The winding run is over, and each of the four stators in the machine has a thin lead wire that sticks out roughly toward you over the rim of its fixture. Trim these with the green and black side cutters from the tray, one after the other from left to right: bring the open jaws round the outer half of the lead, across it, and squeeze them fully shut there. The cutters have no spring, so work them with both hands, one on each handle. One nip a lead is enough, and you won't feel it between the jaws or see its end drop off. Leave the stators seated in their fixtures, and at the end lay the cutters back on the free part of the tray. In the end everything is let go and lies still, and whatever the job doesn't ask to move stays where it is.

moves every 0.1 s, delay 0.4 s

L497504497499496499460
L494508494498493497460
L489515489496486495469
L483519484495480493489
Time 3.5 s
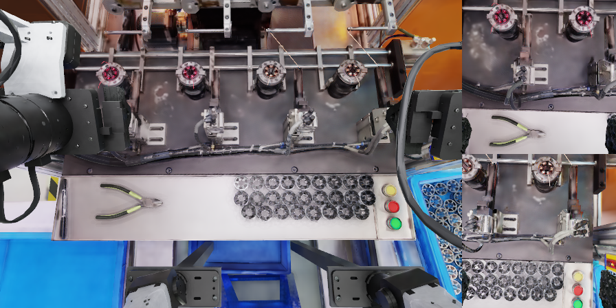C577 R562584282498588548600501502094 L453584284498588548600502501094

L481520481494476492494
L481518479495474492500
L482517478496474492500
L482518476495473492500
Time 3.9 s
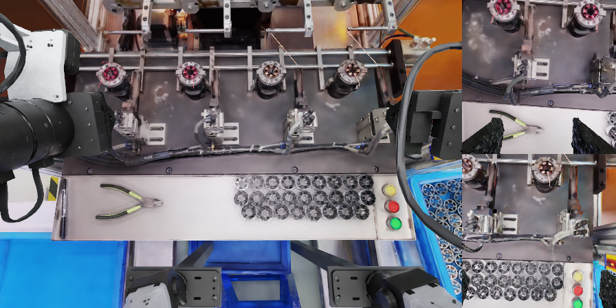C577 R562584282498588548600501502094 L451588283497590544600499507047

L482517476495473493500
L482517477495473493500
L482518477495473493500
L482519476494473493500
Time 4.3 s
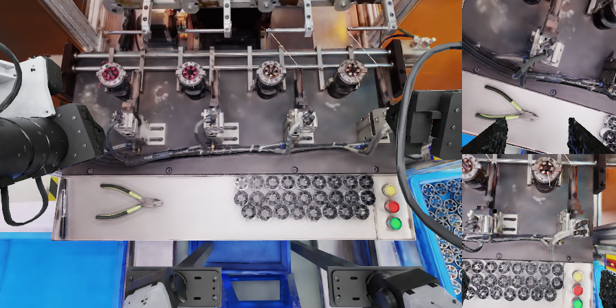C577 R562584282498588548600501502094 L445597278496594535595493531044

L482519477494474493500
L483520478494474493500
L483522478493474492500
L483524479492474491500
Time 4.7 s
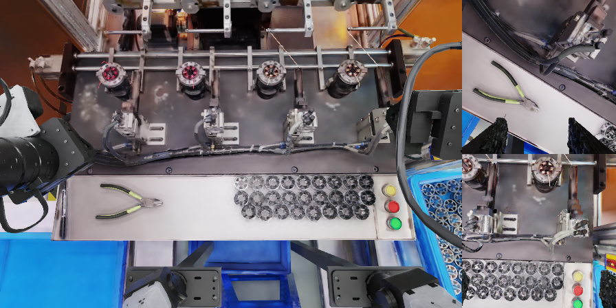C577 R562584282498588548600501502094 L438603272496596526583489555044

L482526479491474491500
L483526479491474491500
L484526479491474491500
L484526478492474491500
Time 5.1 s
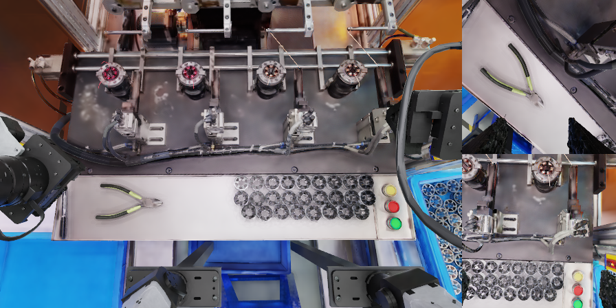C577 R562584282498588548600501502094 L432609266496598519565488575044

L485529478491474491500
L486531478491474490500
L488536479491476491500
L490539480492477491500
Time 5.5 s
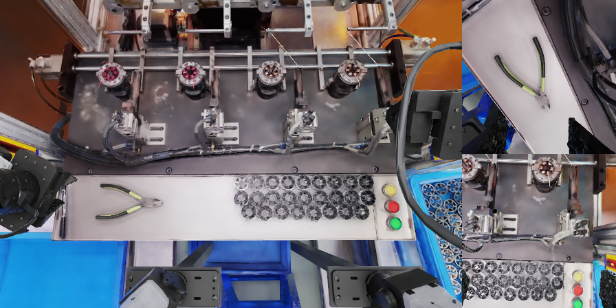C577 R562584282498588548600501502094 L425617260501599511543490590044

L494533483493481493500
L498534489495486495500
L501534492496491497500
L503534493497494497500
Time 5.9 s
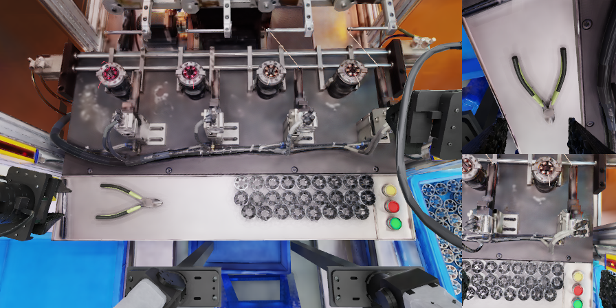C577 R562584282498588548600501502094 L420628255507600505519494598044

L502529494497495498500
L501523495498495499500
L502519495498496499500
L503516494497497499500
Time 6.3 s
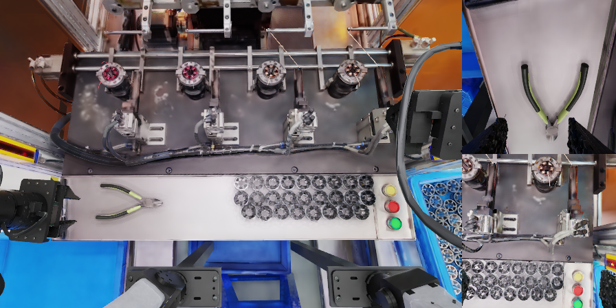C577 R562584282498588548600501502094 L419639252512599502507497600044

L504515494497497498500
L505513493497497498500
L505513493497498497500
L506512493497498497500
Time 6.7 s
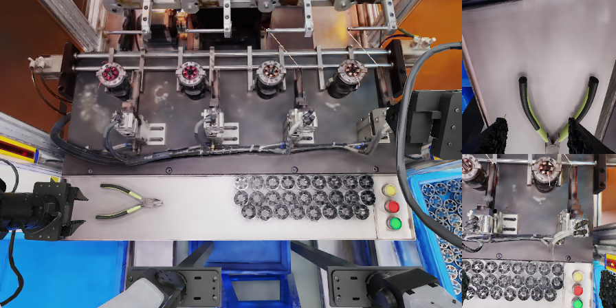C577 R562584282498588548600501502094 L418645253511599502505497600044

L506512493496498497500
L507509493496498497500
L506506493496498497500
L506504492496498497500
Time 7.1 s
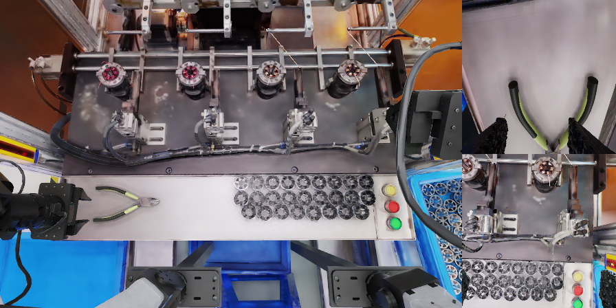C577 R562584282498588548600501502094 L418649253510599503504497600044

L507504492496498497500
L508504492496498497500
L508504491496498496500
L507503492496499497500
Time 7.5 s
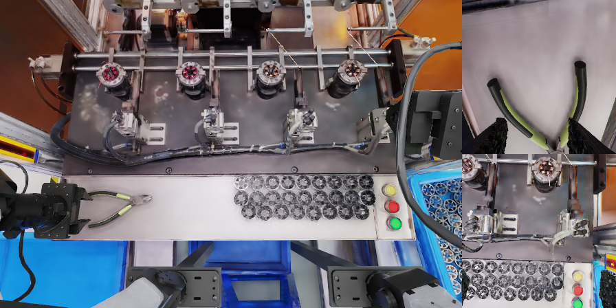C577 R562584282498588548600501502094 L418650253510599503504496600044

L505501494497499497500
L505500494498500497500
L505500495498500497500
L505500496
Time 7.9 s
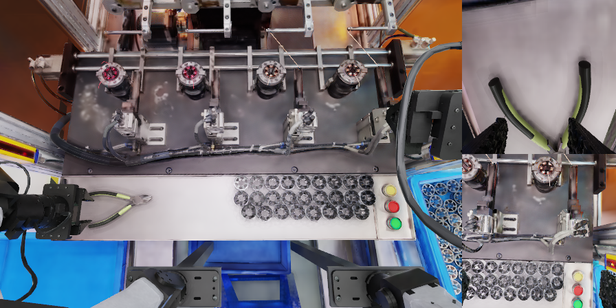C577 R562584282498588548600501502094 L418651252511599502503497600044

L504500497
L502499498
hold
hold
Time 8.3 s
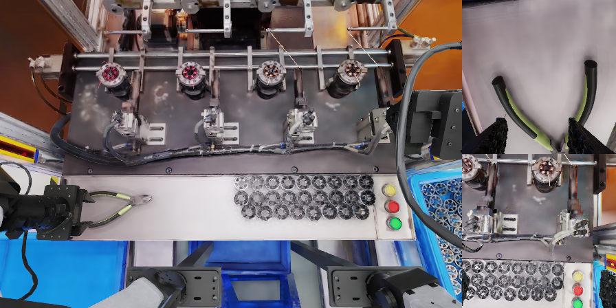C577 R562584282498588548600501502094 L419652252512599501502499600044

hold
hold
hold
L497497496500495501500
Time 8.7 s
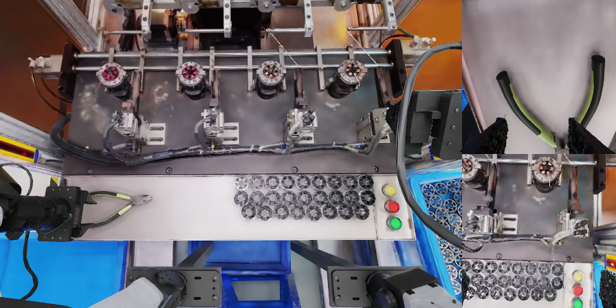C577 R562584282498588548600501502094 L420652251513599500502500600044

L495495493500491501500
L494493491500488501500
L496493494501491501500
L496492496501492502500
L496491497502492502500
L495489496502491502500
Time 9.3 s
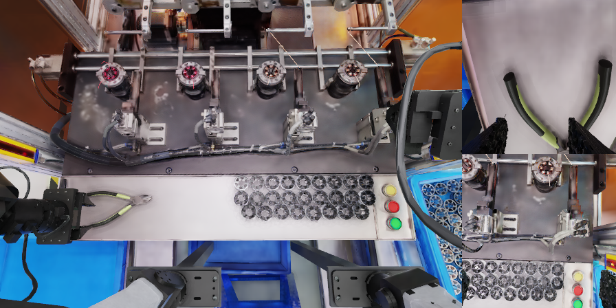C577 R562584282498588548600501502094 L419651249514599500498501600044

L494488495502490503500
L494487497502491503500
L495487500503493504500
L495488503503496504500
